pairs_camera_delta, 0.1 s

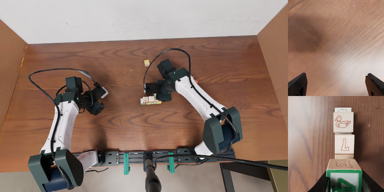R 71 1 793, -32 33 89, -3 -94 34, 29. L -236 37 784, 24 7 97, 74 64 -23, 65. Camera 864, -1 -33 -94

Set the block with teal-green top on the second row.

R: position x=-5 y=+6 z=+20 rotation rx=+0.6 ry=+0.2 rz=+0.1 grip=-11 | L: position x=+0 y=+0 z=+0 rotation rx=+0.0 ry=+0.0 rz=-0.1 grip=+1
